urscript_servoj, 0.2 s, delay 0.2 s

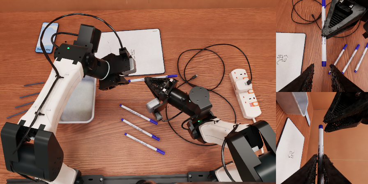R joints 24 91 22 65 -31 -89, 321 -17 176, 59 80 -6, 7 2 100, 8. L joints -14 98 82 -59 38 68, 327 58 192, 5 -65 -76, -100 -6 -2, 24. Camera 7 24 905, 35 -1 -93, -3 -100 0
servoj([0.4209, 1.5930, 0.3815, 1.1315, -0.5414, -1.5542]) # right
rq_move(234) # right
servoj([-0.2530, 1.7052, 1.4311, -1.0270, 0.6629, 1.1783]) # left
rq_move(188) # left

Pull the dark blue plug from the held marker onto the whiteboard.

rq_move(255) # right
servoj([-0.2581, 1.7168, 1.4071, -1.0159, 0.6611, 1.1611]) # left
rq_move(190) # left
